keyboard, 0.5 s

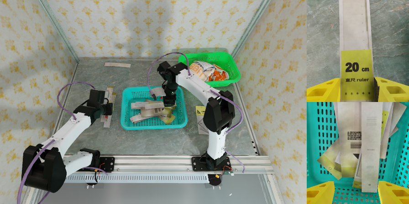R 71 730 424, -16 98 -6, -13 4 99, 50. L -263 761 402, -2 82 57, 100 3 -1, 35. Camera 855, 0 87 50, 100 0 0

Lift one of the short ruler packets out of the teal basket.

R> d11 f36 w6 l4 x1 L> a7 f30 w1 x5
